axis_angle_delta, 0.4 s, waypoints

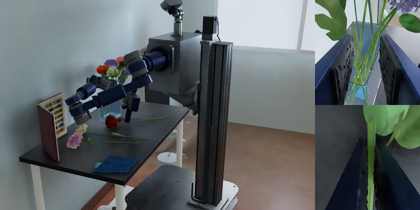R 384 18 30, 17 14 -98, 81 -58 5, 4. L 491 58 244, 39 -84 -38, -91 -42 -3, 21. Base. Camera -802 1590 844, 49 -80 -34, -85 -52 0

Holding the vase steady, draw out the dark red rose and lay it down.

right position: 0.0 0.0 0.0; rotation: 0.81 -0.53 -0.25 0.1; gripper: 0.1
left position: 1.6 -5.1 1.1; rotation: -0.66 0.42 0.61 9.9; gripper: 2.1
base: 0.0 0.0 0.0
